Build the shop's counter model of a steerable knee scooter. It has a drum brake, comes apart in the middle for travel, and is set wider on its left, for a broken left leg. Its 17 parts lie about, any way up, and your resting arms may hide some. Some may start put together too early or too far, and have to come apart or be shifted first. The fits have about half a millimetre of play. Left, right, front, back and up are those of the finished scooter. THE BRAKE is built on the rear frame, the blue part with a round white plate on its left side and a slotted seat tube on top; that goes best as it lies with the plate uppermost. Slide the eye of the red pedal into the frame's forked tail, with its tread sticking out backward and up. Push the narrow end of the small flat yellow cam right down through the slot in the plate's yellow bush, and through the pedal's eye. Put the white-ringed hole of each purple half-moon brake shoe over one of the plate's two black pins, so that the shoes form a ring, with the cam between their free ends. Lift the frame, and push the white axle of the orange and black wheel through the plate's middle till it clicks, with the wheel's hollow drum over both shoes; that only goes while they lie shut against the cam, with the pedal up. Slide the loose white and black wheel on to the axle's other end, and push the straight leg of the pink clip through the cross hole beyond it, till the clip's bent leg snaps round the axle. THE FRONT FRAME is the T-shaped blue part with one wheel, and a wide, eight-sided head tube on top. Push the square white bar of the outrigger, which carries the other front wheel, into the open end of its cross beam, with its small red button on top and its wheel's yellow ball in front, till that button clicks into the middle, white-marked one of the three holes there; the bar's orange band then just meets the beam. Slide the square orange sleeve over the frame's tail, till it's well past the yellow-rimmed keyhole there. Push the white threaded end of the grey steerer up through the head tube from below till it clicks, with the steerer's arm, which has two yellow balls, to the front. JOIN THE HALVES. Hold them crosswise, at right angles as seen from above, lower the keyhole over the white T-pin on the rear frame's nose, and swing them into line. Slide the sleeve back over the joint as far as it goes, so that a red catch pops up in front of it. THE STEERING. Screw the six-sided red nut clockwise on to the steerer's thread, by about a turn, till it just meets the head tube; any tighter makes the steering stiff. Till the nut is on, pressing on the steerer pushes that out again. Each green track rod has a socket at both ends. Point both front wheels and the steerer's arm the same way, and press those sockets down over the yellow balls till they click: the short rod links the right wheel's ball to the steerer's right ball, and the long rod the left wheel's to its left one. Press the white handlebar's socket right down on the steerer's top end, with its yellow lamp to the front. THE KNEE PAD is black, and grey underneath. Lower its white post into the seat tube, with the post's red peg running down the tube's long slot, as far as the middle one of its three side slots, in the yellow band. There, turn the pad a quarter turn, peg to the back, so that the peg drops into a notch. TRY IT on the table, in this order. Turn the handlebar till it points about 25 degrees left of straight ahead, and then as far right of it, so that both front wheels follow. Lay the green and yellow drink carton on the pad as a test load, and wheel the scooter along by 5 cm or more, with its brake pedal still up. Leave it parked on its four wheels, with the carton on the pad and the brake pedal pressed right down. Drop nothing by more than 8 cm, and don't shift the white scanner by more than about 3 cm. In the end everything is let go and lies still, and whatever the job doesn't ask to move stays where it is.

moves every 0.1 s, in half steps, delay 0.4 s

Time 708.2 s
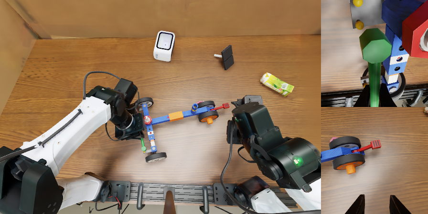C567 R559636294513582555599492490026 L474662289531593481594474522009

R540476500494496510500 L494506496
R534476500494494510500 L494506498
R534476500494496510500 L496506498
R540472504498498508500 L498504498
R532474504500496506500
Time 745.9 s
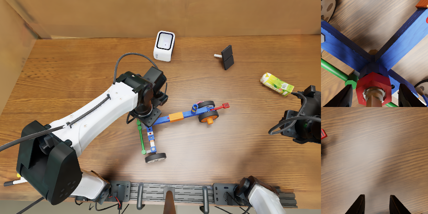C567 R587631290509594533596500473026 L479661306501600499579499438044

L502462504
L506450510
L507446512506500496500
L506446510506500496500
L506460510506500496500
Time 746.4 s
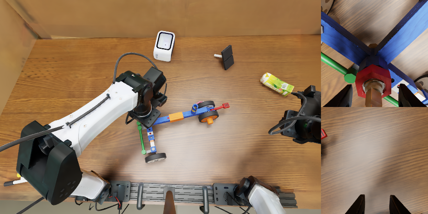C567 R587631290509594533596500473026 L478659304499600496579499439044

L506474510508500496500
L504484506506500496500
L504486504506500496500
L504484504506500496500
L502486506506500496500
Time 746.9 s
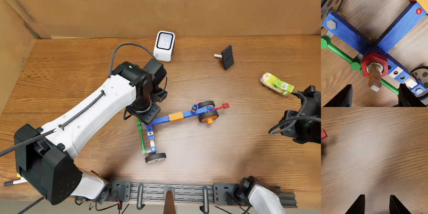C567 R587631290509594533596500473026 L478652305499600496579499439044

L502486506506500496500
L502486504
L504490504
L502496504
hold
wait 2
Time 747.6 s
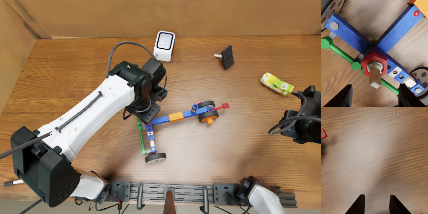C567 R587631290509594533596500473026 L479650306500600499580499439044

R499504516504496502540
R498508532510490502540
R493520570520478505540
R483536597527466511531
R474548615529456515519
R464550620531450517505
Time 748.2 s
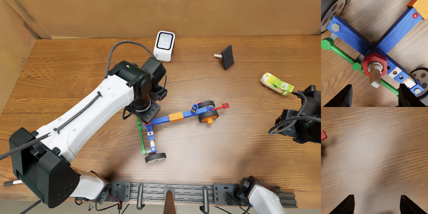C567 R588630292511592537596499474065 L479650306500600499579499439044

R460548622533446516500
R456548620533444518500
R454556618533444518500
R451562614533444518500
R451572606531446519500
